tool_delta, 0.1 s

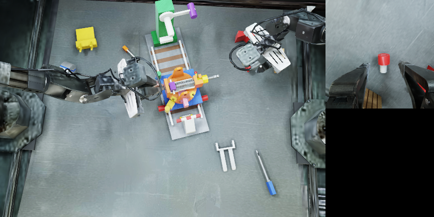R 277 896 366, -21 97 -15, -56 0 83, 44. L -3 834 271, 86 47 20, -24 2 97, 0. Camera 948, 1 97 25, 100 -1 0

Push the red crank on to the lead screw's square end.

R499500509500500500501
